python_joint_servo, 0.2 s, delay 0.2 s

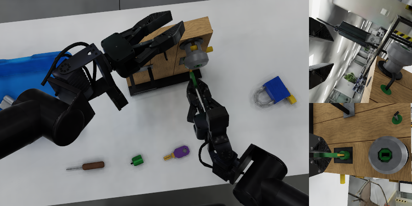R joints -14 -29 58 -82 -39 -9 -35, 500 -104 152, 91 13 -38, 14 -99 0, 8. L joints -84 35 -122 -85 -68 28 24, 574 -42 407, 47 -88 -4, 78 43 -45, 43. Camera 233 38 1178, 22 -2 -98, -11 -99 0
right.servo_j([-0.241, -0.513, 1.020, -1.436, -0.681, -0.164, -0.618])
right.gripper.move(0.008)
left.servo_j([-1.464, 0.615, -2.128, -1.485, -1.185, 0.487, 0.411])
left.gripper.move(0.043)

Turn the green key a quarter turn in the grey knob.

right.servo_j([-0.160, -0.639, 1.032, -1.671, -0.676, -0.130, -0.713])
right.gripper.move(0.000)
left.gripper.move(0.044)
